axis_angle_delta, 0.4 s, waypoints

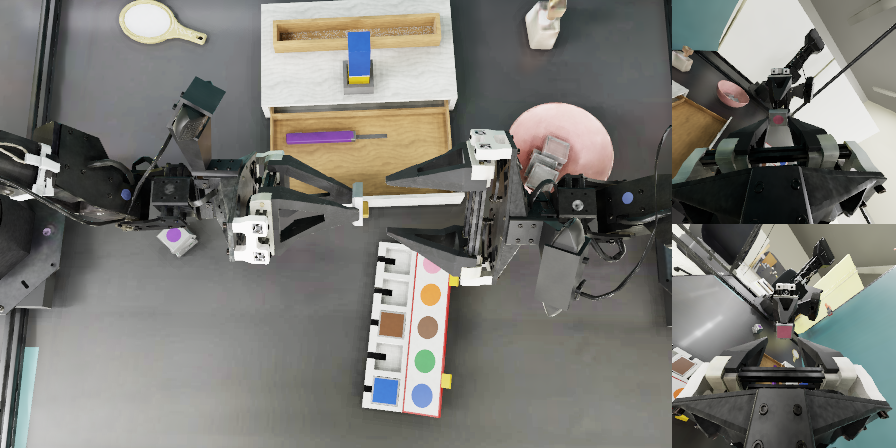R -1 -49 205, 0 100 0, 70 0 71, 49. L 3 6 204, 1 -100 0, -71 -1 71, 32. Camera -164 -9 804, 23 4 -97, 3 -100 -4

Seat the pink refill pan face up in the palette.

right position: 0.1 3.1 0.2; rotation: -0.84 0.29 -0.45 2.5; gripper: 5.0
left position: 0.0 0.0 0.0; gripper: 2.1
